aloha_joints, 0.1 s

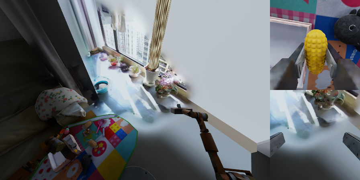R joints 114 -89 -68 -79 11 52 -8, 684 -440 199, 67 -1 -74, -1 -100 1, 84. L joints 88 87 -80 -97 -12 83 11, 339 473 113, -2 -3 -100, -58 -81 3, 23. Base. Camera 168 -1 995, 70 -3 -71, -2 -100 2
[1.539, 1.523, -1.400, -1.699, -0.209, 1.456, 0.200, 0.27, 1.997, -1.545, -1.187, -1.387, 0.199, 0.899, -0.140, 1.00, 0.000, 0.000, 0.000]

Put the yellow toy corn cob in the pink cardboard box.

[1.639, 1.483, -1.564, -1.654, -0.269, 1.346, 0.371, 0.23, 1.997, -1.545, -1.187, -1.387, 0.199, 0.899, -0.140, 1.00, 0.000, 0.000, 0.000]
